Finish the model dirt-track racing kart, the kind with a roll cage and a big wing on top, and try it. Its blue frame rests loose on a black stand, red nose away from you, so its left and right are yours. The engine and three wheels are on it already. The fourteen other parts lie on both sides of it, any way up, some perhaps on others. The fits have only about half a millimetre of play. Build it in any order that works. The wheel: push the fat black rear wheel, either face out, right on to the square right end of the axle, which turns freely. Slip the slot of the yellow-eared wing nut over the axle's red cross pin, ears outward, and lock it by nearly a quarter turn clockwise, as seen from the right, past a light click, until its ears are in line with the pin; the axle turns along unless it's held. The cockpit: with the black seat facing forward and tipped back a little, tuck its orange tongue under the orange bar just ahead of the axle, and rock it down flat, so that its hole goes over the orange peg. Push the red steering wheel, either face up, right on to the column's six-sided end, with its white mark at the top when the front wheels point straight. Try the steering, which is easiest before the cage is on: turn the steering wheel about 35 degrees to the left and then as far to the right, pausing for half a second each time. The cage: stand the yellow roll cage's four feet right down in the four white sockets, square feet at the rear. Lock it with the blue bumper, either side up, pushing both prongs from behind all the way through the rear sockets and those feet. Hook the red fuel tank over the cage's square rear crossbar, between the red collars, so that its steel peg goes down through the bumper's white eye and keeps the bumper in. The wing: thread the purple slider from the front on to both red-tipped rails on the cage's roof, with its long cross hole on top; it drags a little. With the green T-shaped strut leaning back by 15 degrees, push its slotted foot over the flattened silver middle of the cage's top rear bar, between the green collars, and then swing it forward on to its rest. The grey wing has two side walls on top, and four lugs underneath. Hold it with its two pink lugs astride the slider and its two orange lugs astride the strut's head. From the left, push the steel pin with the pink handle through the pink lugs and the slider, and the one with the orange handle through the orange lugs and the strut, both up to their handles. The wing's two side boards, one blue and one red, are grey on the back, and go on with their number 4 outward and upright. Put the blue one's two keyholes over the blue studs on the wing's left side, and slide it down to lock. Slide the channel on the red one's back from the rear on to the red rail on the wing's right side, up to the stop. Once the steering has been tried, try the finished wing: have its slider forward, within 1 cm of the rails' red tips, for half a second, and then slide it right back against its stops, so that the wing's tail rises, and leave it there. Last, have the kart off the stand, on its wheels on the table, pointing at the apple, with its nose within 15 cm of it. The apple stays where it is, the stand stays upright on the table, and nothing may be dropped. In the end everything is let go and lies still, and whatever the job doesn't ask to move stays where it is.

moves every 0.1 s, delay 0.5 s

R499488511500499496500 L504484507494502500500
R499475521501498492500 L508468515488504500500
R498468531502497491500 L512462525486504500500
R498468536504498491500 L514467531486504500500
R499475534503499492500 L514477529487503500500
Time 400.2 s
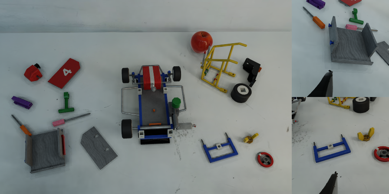C557 R577642273491542591599512504100 L432638271501539592595471512100

R498482536502498494500 L515485532488502502500
R497487538502498495500 L515490535488501503500
R496490537502498496500 L514493534490501503500
R496496539502498498500 L517496535491501503486
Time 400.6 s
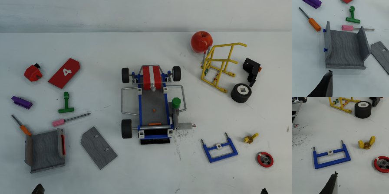C557 R576636279492544590600506506100 L434630276504551586595472512100

R496502542502498500500 L520499535491502503486
R497503538502498501500 L518500531493501503494
R500506537503499502491 L518503530494501503484
R503510538503499503491 L520507531493501503484
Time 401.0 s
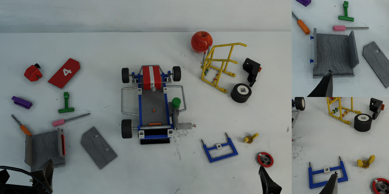C557 R576632290493544590600500508100 L438624287505563578596475514100

R505511536503500503495 L519506529494501503492
R506513537503501504493 L521508529494502504483
R508516537503501504493 L523510530494502504483
R509516535503502503500 L522511528494501504492
